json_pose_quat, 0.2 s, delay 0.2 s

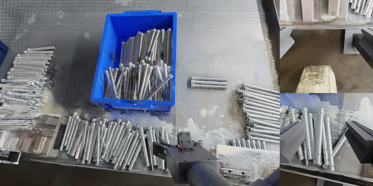R 409 28 106, 37 21 -91, 16 -97 -16, 54. L 318 467 147, 2 -1 -100, -1 -100 1, 82. Camera 338 45 650, 36 16 -92, 12 -98 -12
{"right": {"position": [0.409, 0.028, 0.106], "rotation": [0.096, -0.974, -0.061, -0.195], "gripper": 0.054}, "left": {"position": [0.318, 0.467, 0.147], "rotation": [0.007, 1.000, -0.007, 0.011], "gripper": 0.082}}

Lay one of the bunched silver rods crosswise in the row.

{"right": {"position": [0.403, 0.042, 0.081], "rotation": [0.096, -0.977, -0.034, -0.189], "gripper": 0.056}, "left": {"position": [0.320, 0.468, 0.148], "rotation": [0.007, 1.000, -0.006, 0.011]}}
